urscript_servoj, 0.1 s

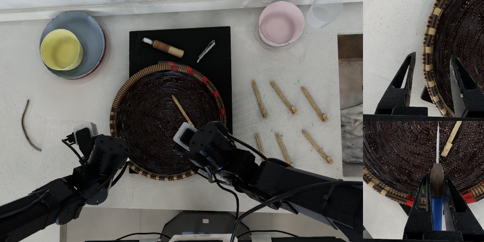R joints 53 105 -61 3 -13 -8, 278 -13 119, 29 39 -87, 80 -60 0, 13. L joints -37 93 -37 -2 33 -46, 286 217 86, 45 13 -88, 30 -95 1, 37. Camera 297 -26 706, 6 9 -99, -6 -99 -10
servoj([0.9164, 1.8370, -1.0704, 0.0493, -0.2313, -0.1482]) # right
rq_move(221) # right
servoj([-0.6418, 1.6296, -0.6461, -0.0375, 0.5779, -0.7999]) # left
rq_move(161) # left

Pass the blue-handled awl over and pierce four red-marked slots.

servoj([0.9161, 1.8333, -1.0757, 0.0560, -0.2321, -0.1499]) # right
rq_move(255) # right
servoj([-0.6189, 1.6565, -0.6218, -0.0874, 0.5629, -0.7820]) # left
rq_move(158) # left
